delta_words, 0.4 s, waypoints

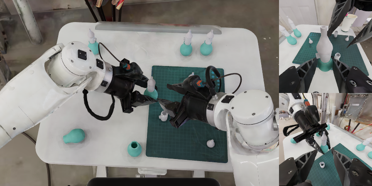R 46 733 410, -63 55 54, 66 1 75, 41. L 13 790 437, 74 67 6, 7 2 -100, 37. Camera 855, -2 87 49, 100 2 0

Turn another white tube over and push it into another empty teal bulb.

R right 14 down 61 near 31 tipaway 1 cw 10 tipleft 1 open 1 L right 5 down 3 away 16 ccw 7 close 37
